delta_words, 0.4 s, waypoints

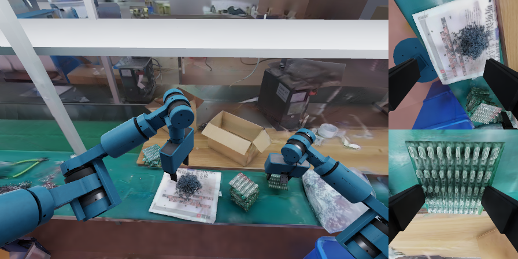R 364 686 486, 6 98 19, -98 2 18, 69. L -54 550 424, 0 100 0, 46 0 89, 72. Base. Camera 746, 0 64 77, 100 0 0

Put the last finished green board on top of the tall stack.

R left 3 up 83 away 2 tipaway 0 close 24 B500500500
